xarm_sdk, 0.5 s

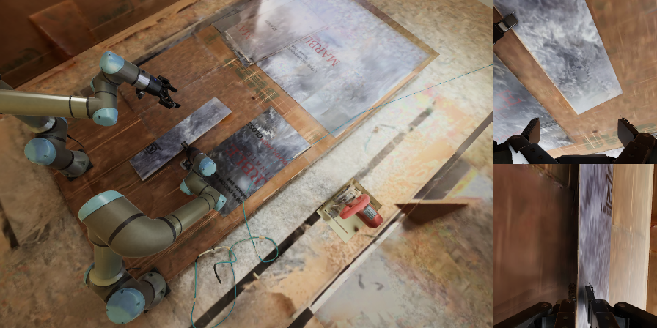R 538 91 30, -6 82 -57, -5 57 82, 12. L 648 200 257, 47 -24 -85, 42 91 -2, 87. Camera 527 -471 1097, 19 23 -95, 77 -63 0
right.set_servo_cartesian([537.9, 90.6, 29.6, 124.9, 0.1, -175.5])
right.set_gripper_position(117)
left.set_servo_cartesian([648.4, 199.9, 257.3, -178.6, 32.0, 155.9])
left.set_gripper_position(846)

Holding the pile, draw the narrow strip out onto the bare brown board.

right.set_servo_cartesian([541.4, 36.8, 39.8, 124.9, 0.1, -175.6])
right.set_gripper_position(263)
left.set_servo_cartesian([648.3, 200.1, 257.6, -178.6, 32.0, 155.9])
